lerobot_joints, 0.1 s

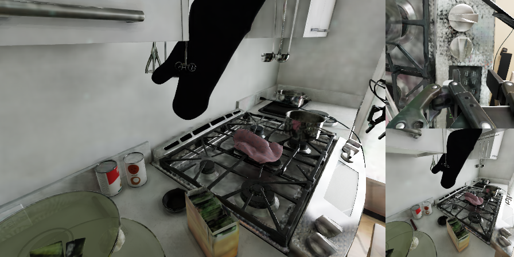R joints 2 -43 -61 -142 -25 128 -137, 255 -390 164, 33 1 -94, -94 -8 -33, 39. Camera 274 561 503, 65 -62 -43, -69 -72 -1
{"j1.pos": 2.0, "j2.pos": -43.0, "j3.pos": -61.5, "j4.pos": -141.7, "j5.pos": -25.2, "j6.pos": 127.9, "j7.pos": -136.9, "grip.pos": 45}

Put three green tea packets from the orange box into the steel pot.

{"j1.pos": -3.2, "j2.pos": -47.5, "j3.pos": -51.3, "j4.pos": -146.7, "j5.pos": -24.8, "j6.pos": 124.3, "j7.pos": -128.5, "grip.pos": 44}
